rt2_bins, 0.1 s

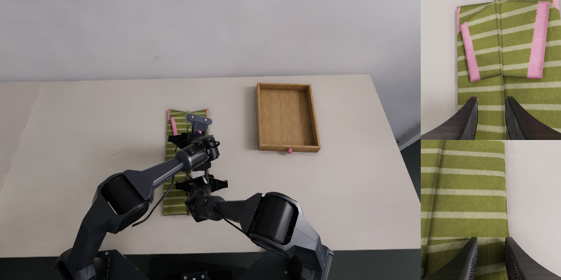R 289 -15 20, 62 -2 -79, 0 -100 3, 25. L 406 38 70, 51 32 -80, -4 -92 -39, 26. Camera -13 -45 887, 46 0 -89, -2 -100 -1

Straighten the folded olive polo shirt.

0 128 124 133 128 129 128 187 128 130 131 127 130 123 189
